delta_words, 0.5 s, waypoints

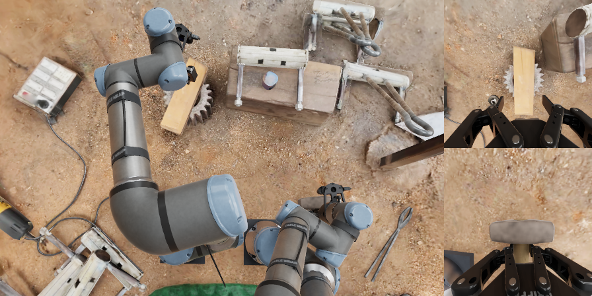R 341 1200 22, -10 99 4, 99 10 6, 37. L -164 987 468, 0 100 -1, 94 0 -35, 88. Camera 1235, -1 98 22, 100 1 0

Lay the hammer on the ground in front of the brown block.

R right 1 up 8 away 3 tipaway 0 close 21 L right 0
